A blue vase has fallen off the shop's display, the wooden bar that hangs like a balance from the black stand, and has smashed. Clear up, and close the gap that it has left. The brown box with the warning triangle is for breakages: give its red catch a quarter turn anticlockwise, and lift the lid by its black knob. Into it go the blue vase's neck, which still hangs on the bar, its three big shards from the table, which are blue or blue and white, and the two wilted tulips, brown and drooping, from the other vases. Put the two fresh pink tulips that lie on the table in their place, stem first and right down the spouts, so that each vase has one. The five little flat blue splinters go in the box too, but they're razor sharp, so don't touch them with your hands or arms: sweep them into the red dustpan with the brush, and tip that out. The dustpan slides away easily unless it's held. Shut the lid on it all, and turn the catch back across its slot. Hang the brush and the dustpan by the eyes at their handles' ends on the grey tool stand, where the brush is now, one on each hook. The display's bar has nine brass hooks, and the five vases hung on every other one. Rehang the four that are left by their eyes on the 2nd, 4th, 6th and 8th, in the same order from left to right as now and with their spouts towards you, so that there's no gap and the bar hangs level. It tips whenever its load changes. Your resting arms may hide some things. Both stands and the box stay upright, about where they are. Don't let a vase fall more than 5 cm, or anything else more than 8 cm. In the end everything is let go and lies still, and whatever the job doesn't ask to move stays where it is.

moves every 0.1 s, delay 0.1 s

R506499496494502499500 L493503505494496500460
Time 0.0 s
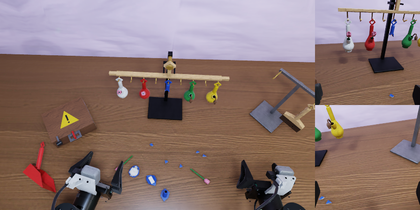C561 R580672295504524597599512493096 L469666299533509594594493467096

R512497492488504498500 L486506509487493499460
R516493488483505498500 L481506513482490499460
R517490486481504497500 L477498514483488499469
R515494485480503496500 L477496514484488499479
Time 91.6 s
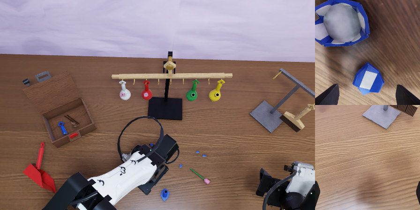C561 R592669286517562576597500478096 L500709291503600501567497574061

L502502505
L502502505
L501501504
L500501503
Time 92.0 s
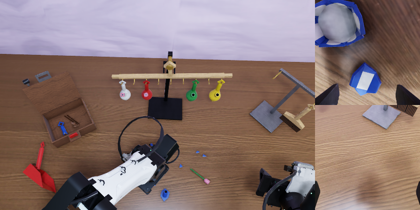C561 R592669286517562576597500478096 L501709291503600502567496574061

L500500502
hold
hold
hold
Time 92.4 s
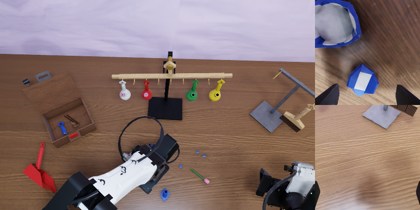C561 R592669286517562576597500478096 L501710292504600502566496575061

L498501500
L498503499499499501500
L498505498498500502500
L498506498
L498505498498500502500
L498503499
L498504499499500501500
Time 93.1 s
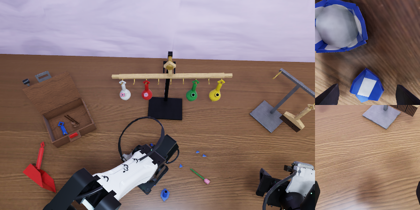C561 R592669286517562576597500478096 L500712291502600500566499575061

L498504498498500502500
L498505498
L498505497
L498504498498500502500
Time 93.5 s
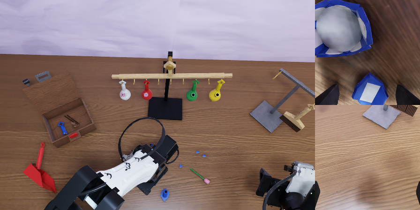C561 R592669286517562576597500478096 L500713291500600499566501575061

L500500500500500500500
hold
L500499500
L500498499
L500497499
L500496499
L500496499
L500495498
L500495498
L500495498500500500460
L500495498500500500460
L500495498500500500460
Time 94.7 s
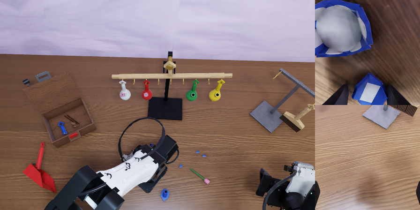C561 R592669286517562576597500478096 L500713291500600498566501575034

L500495499500500500466
L500495499500500500466
L501495500501500499466
L502486501
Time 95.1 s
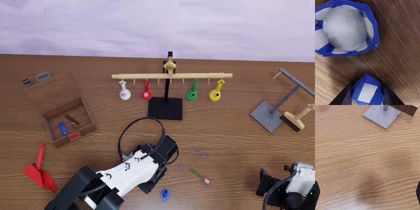C561 R592669286517562576597500478096 L499712290500600498566502575034

L502477502
L501471501
L502468502
L501478501
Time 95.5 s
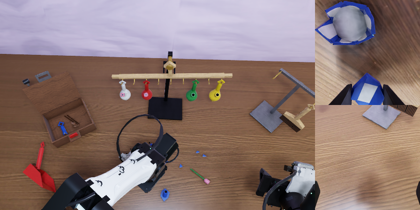C561 R592669286517562576597500478096 L500705291501600500566499575034

L500489499
L499497498
hold
L502499502
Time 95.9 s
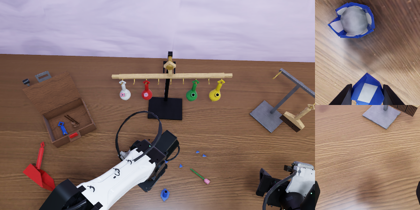C561 R592669286517562576597500478096 L499702290500600498566501575034

L502499503
L503499503
L502500502
hold
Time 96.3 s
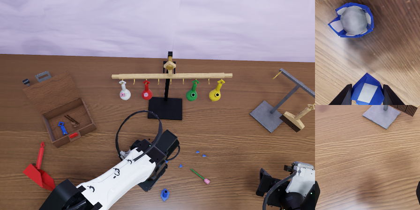C561 R592669286517562576597500478096 L499701290501600499566500575034

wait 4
L490497508501501502490
L479493515502503503490
L468489522504504504490
L462486525505506505490
L461484524506508506490
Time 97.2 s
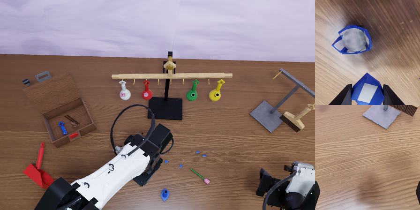C561 R592669286517562576597500478096 L492700296498600500566501575034

L462481525507509506490
L462480526507510506490
L462480526506510506490
L461481526506510506490
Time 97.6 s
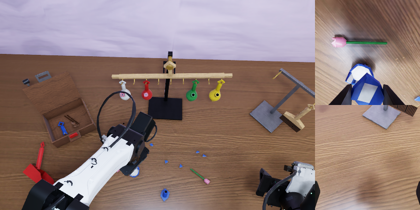C561 R592669286517562576597500478096 L481696304494600506569500572034

L461482525507510506490
L461483525507510506490
L461483526507510506490
L461483529508510506490
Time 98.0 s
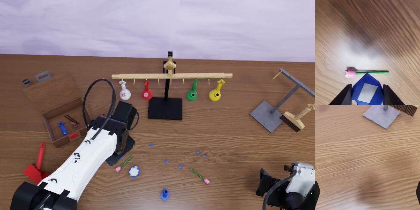C561 R592669286517562576597500478096 L469693312490599511573500569034

L462485530508510506490
L462487531508510506490
L462489532509511506490
L462491533508510507490
